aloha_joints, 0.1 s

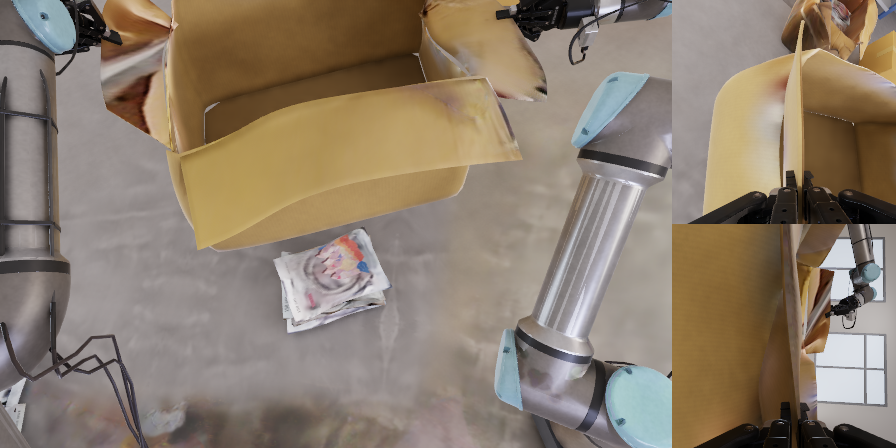R joints 52 -37 37 -11 -21 -82, 752 -482 499, 30 95 -6, -1 7 100, 7. L joints 82 -54 37 -97 -120 163, 805 272 646, 28 -54 -79, -3 -83 55, 7. Camera 20 -1 1162, 49 -3 -87, -26 -96 -11
[1.435, -0.936, 0.642, -1.694, -2.087, 2.837, 0.08, 0.910, -0.641, 0.642, -0.184, -0.365, -1.425, 0.08]

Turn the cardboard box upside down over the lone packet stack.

[1.428, -0.967, 0.643, -1.607, -2.092, 2.796, 0.00, 0.894, -0.603, 0.622, 0.037, -0.379, -1.534, 0.00]
